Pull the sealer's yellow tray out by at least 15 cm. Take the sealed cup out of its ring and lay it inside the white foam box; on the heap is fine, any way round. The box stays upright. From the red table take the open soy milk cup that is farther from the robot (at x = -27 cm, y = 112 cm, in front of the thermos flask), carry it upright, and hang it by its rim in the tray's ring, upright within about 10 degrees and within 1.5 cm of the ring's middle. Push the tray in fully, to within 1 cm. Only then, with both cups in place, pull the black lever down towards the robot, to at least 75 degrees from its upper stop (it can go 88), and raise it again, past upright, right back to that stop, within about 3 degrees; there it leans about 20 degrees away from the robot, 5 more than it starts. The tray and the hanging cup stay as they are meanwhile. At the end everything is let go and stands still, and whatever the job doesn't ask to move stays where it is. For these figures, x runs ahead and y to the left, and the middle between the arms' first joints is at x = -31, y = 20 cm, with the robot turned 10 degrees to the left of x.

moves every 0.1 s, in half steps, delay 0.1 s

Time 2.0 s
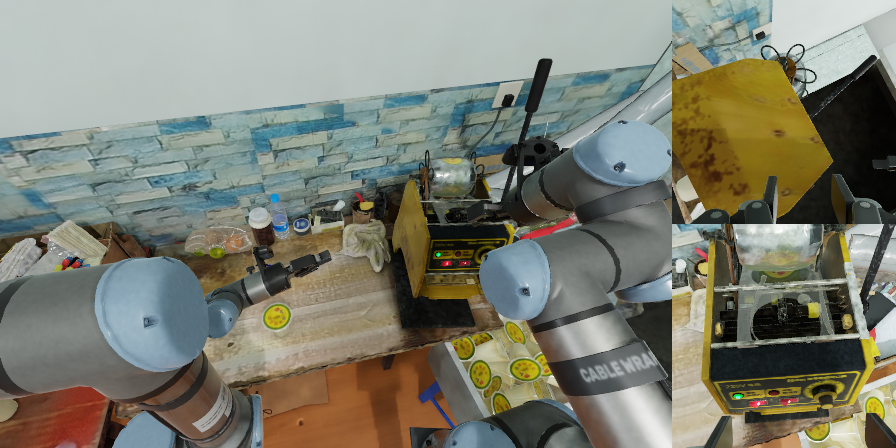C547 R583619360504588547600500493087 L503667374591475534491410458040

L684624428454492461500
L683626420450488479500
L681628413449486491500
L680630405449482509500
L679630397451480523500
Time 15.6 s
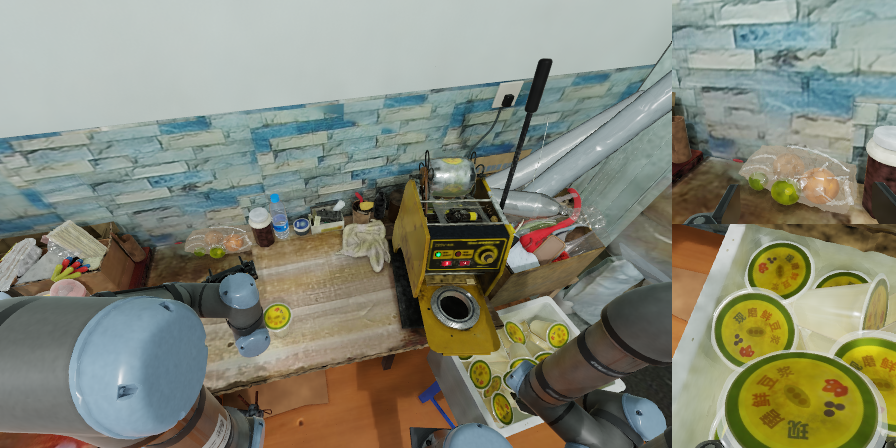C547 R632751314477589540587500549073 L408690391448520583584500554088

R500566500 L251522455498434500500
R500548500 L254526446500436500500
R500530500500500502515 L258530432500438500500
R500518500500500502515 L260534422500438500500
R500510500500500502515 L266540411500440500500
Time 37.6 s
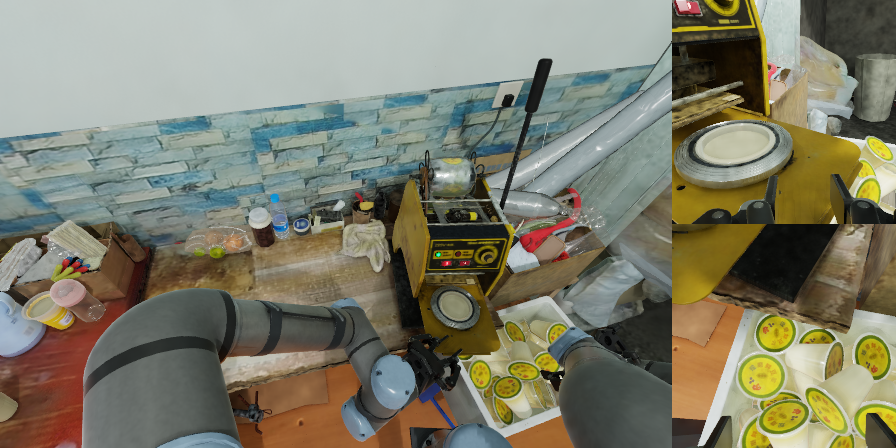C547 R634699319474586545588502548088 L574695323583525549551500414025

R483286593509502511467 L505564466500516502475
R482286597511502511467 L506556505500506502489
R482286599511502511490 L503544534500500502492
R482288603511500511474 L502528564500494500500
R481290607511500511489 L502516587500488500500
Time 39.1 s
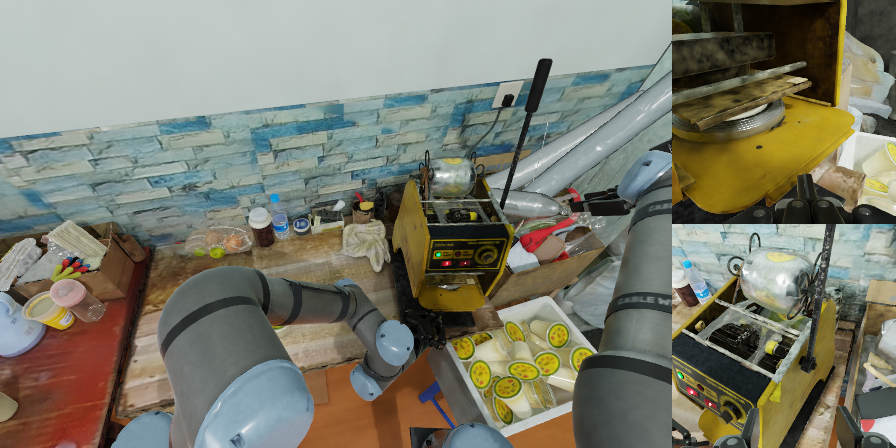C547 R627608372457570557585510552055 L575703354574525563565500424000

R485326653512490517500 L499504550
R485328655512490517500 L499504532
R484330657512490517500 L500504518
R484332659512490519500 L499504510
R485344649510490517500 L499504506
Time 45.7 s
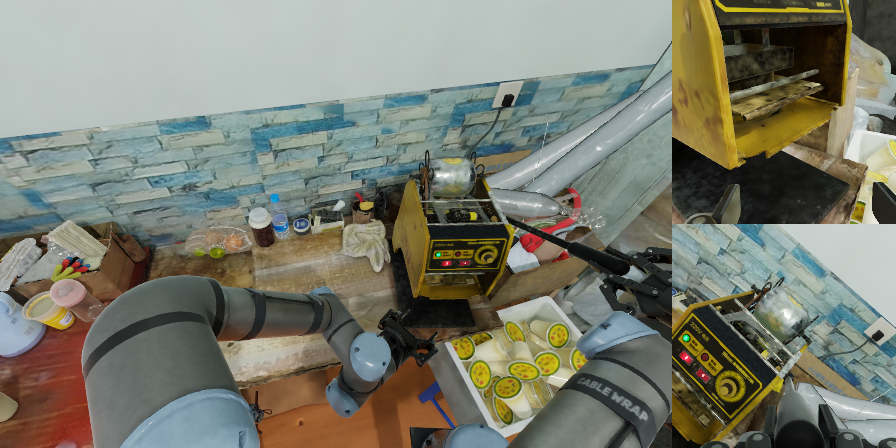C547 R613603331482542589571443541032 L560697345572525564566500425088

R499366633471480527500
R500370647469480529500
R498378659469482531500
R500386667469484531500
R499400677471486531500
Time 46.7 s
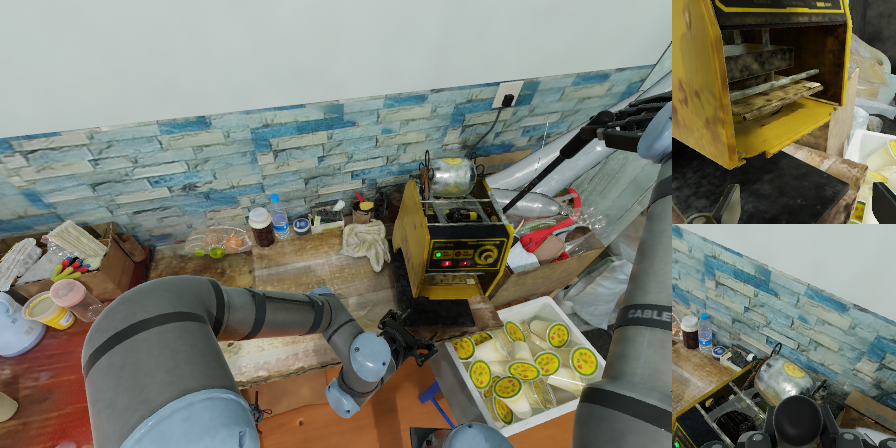C547 R612571380452554569575484565032 L560697345572525564566500425088

R500482705471502533500
R500496707471504533500
R500512705473506533500
R500524701473508531500
R501530677475508528500
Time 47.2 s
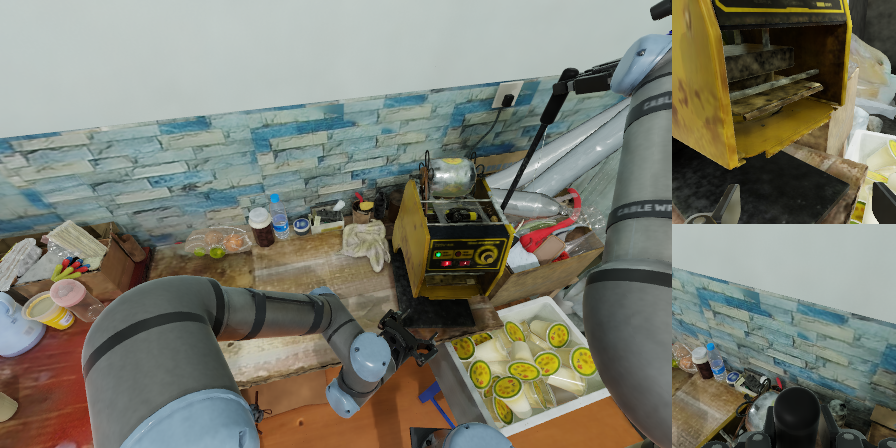C547 R612569410443554562576507564032 L560697345572525564566500425088

R501534655478508524500
R500532619482506516500
R501528591485506513500
R502520560491504507500
R502514538493502505500
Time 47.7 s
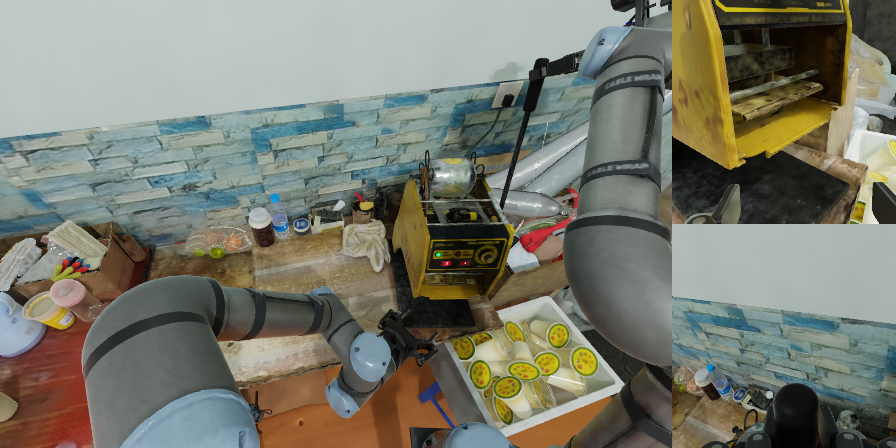C547 R612573429440554558577521560031 L560697345572525564566500425088

R502508520496502502540
R505504511498502502540
R515492493498500500540
R526482482500500500540
R539476456500500500540
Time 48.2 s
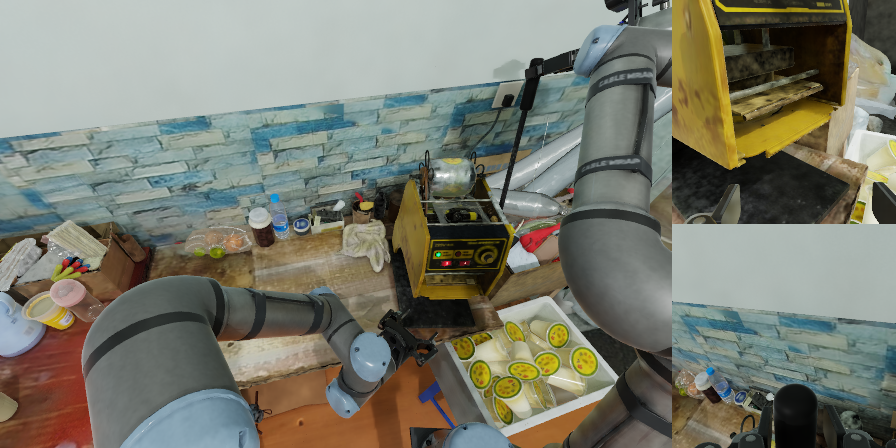C547 R613573431439555558577523559053 L560697345572525564566500425088

R545472432500500500535
R544482400500500500520
R539490371500500500517
R529498370500500500514
R522508376500500500506
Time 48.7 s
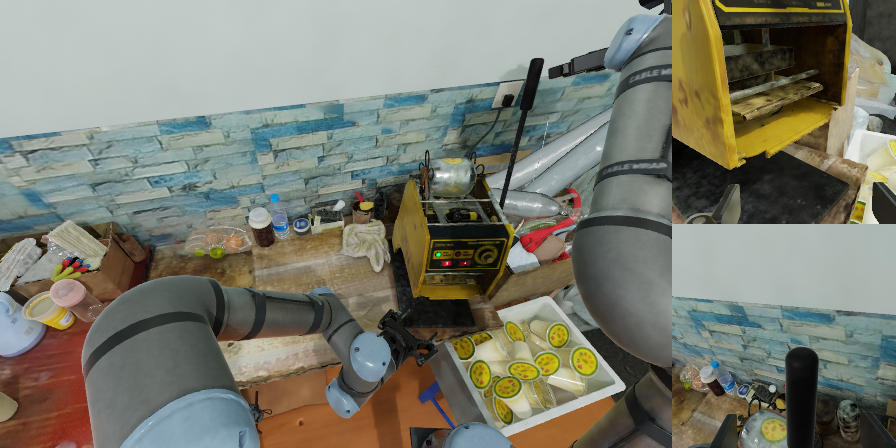C547 R619570418439555558577523560088 L560697345572525564566500425088

R515508409
R510506439
R506504464
R502502482
R501502492
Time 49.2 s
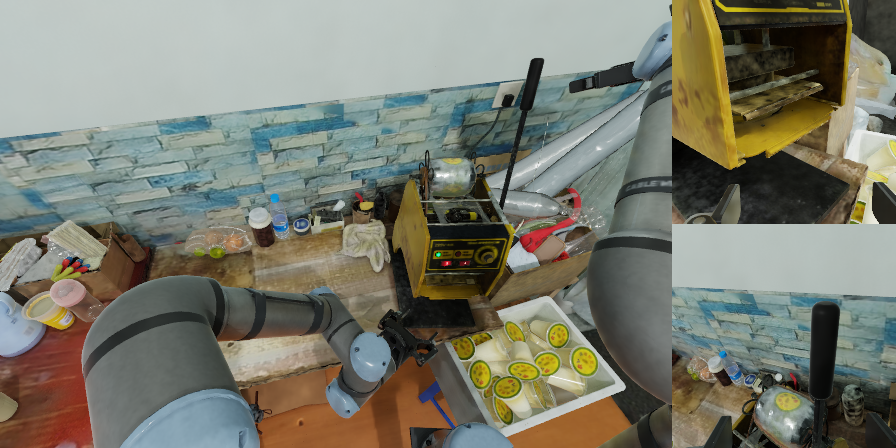C547 R621570406439555558577523560088 L560697345572525564566500425088

hold
hold
hold
hold
hold
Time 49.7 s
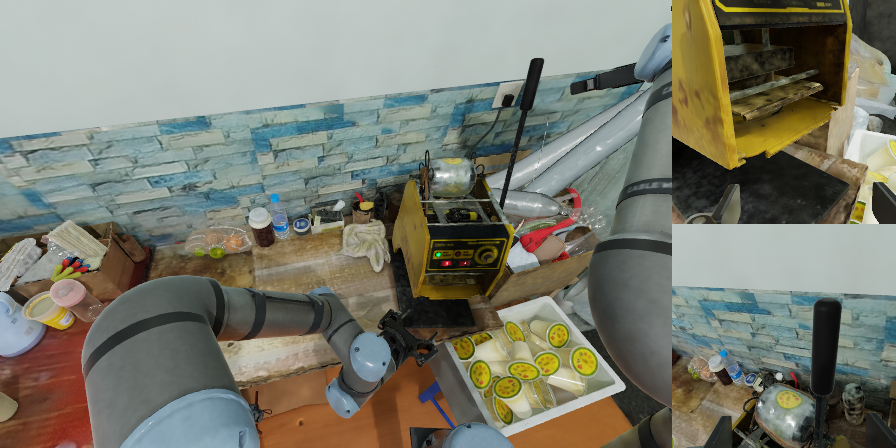C547 R621571406439555558577523560088 L560697345572525564566500425088

hold
hold
hold
hold
hold
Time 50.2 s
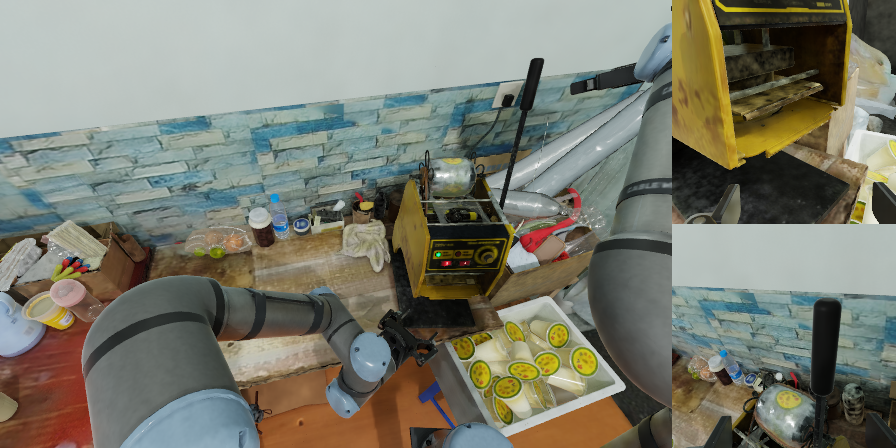C547 R621571406439555558577523560088 L560697345572525564566500425088

hold
hold
hold
hold
hold
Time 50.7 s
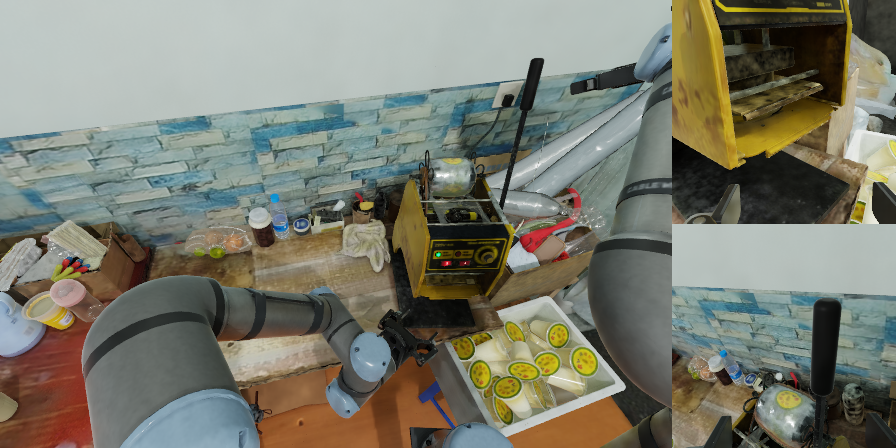C547 R621571406439555558577523560088 L560697345572525564566500425088

done
